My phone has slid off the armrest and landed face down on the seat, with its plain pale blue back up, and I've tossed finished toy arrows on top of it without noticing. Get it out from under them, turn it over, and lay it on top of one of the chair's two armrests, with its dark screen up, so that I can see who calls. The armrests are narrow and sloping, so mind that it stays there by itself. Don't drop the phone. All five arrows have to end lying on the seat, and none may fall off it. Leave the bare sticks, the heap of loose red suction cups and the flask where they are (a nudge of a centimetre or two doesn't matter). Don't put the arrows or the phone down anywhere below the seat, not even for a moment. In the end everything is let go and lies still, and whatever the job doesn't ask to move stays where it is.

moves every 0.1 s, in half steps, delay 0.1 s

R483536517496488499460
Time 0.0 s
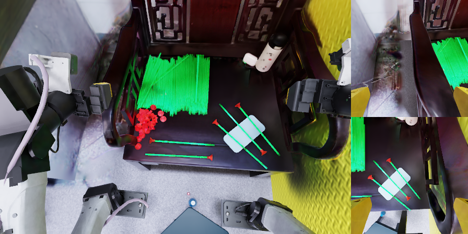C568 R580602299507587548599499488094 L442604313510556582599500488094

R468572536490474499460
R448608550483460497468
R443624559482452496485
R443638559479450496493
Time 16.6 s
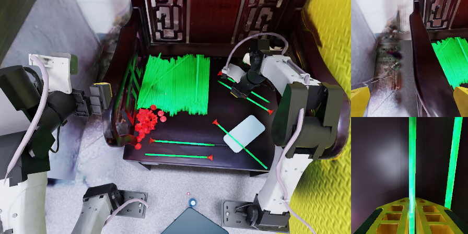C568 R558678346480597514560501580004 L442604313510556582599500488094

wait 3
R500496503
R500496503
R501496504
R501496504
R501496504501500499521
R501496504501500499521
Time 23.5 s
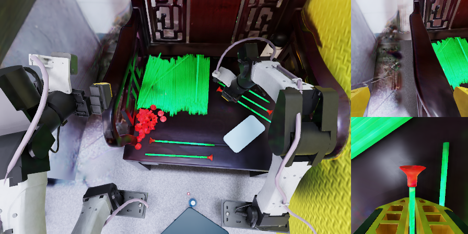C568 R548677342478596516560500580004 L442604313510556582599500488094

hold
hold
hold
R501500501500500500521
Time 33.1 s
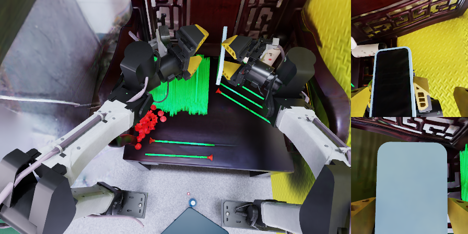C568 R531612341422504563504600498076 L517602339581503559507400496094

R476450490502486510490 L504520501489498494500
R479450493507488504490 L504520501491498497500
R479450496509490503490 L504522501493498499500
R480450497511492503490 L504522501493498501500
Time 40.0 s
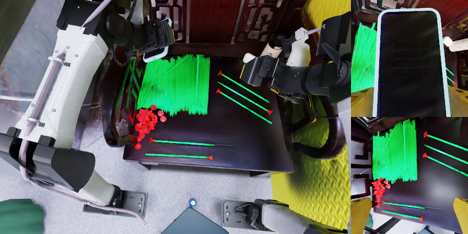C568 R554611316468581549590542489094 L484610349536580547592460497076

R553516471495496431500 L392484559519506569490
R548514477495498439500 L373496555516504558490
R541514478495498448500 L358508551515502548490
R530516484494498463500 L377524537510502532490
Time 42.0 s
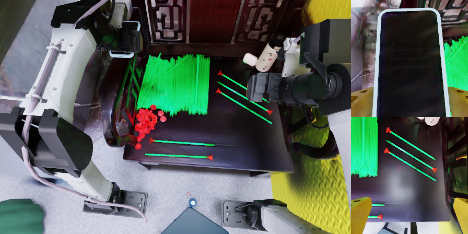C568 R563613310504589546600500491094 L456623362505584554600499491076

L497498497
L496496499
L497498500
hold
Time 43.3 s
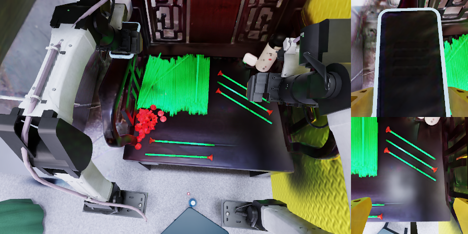C568 R563613311504589546600500491094 L456623361505584553600500491084

L500496503
L500498503
hold
L500472486
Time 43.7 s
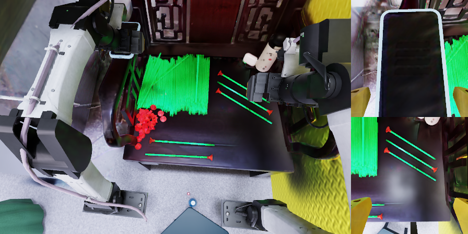C568 R563613311504589546600500491094 L456623361505584554600500491093

L498444470
L497412458
L498382462511500500500
L498388467513500498500
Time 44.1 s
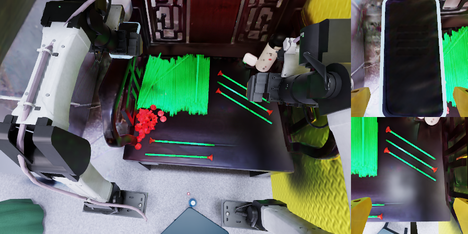C568 R563613311504589546600500491094 L455618354505587550600500491093

L498410476513500498500
L500448492507500499500
L500476500
L501488507
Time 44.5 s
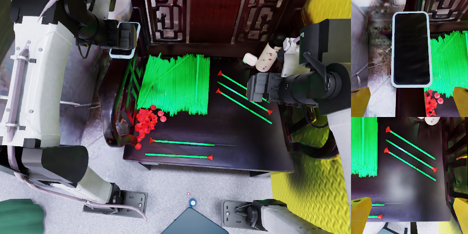C568 R563613311504589546600500491094 L455605349505584553600500491093

L501492507
L501492507
L501492507
L501498507
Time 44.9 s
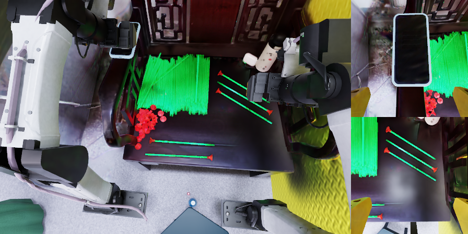C568 R563613311504589546600500491094 L455604349505584554600500491093

L501506507
L503508506
L501510504
L501510504
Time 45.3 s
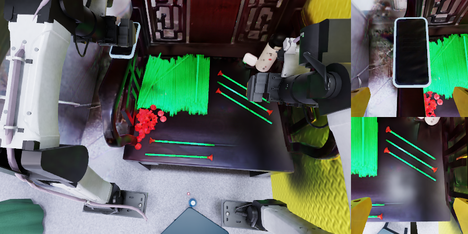C568 R563613311504589546600500491094 L455603350505583555600500491093

L500508503
L500506503
hold
hold
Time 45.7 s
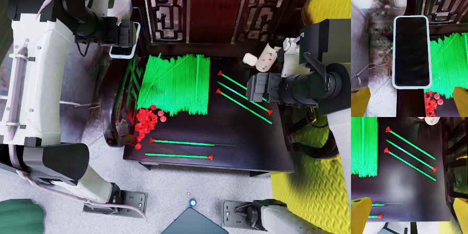C568 R563613311504589546600500491094 L455604350505584554600500491093

hold
hold
hold
hold
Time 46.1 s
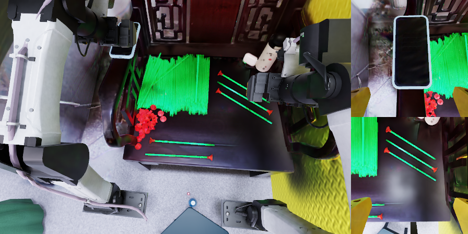C568 R563613311504589546600500491094 L455604350505584554600500491093

hold
hold
hold
hold
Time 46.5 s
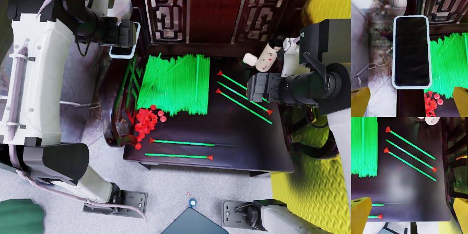C568 R563613311504589546600500491094 L455604350505584554600500491093

hold
hold
hold
hold
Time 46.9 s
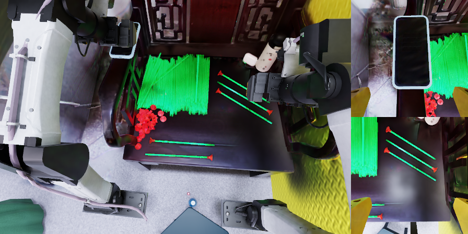C568 R563613311504589546600500491094 L454604350505584554600500491093

done
